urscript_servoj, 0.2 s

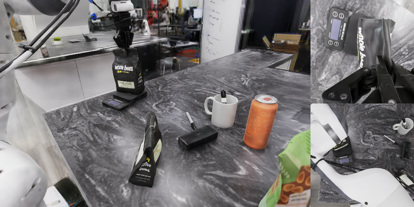R joints 11 16 19 -81 -6 97 101, 576 293 213, 1 0 -100, 95 31 1, 8. Camera 32 -371 394, 65 60 -46, 66 -75 -4
servoj([0.1973, 0.2879, 0.3341, -1.4119, -0.1007, 1.6905, 1.7678])
rq_move(231)

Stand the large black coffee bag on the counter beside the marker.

servoj([0.1965, 0.2981, 0.3358, -1.3810, -0.0935, 1.6634, 1.7659])
rq_move(255)
